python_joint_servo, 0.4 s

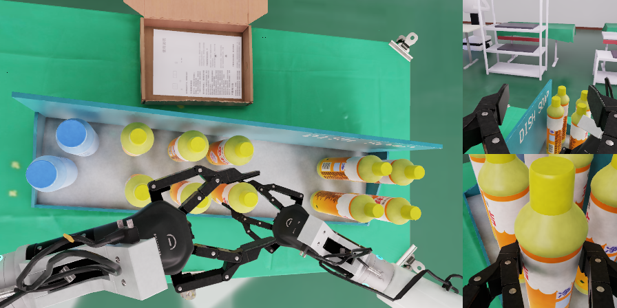R joints 54 -47 -75 66 11 -35 -62, 408 -19 174, 50 79 -35, 84 -54 0, 47. L joints -73 42 48 -54 24 80 18, 412 25 450, 22 -98 0, -98 -22 -1, 75. Camera 464 180 889, 2 -26 -96, -3 -96 26
right.servo_j([0.942, -0.822, -1.308, 1.146, 0.185, -0.618, -1.087])
right.gripper.move(0.047)
left.servo_j([-1.267, 0.731, 0.837, -0.939, 0.423, 1.397, 0.309])
left.gripper.move(0.075)

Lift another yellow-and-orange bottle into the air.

right.servo_j([1.112, -0.641, -1.389, 1.383, 0.151, -0.572, -0.928])
right.gripper.move(0.032)
left.gripper.move(0.076)
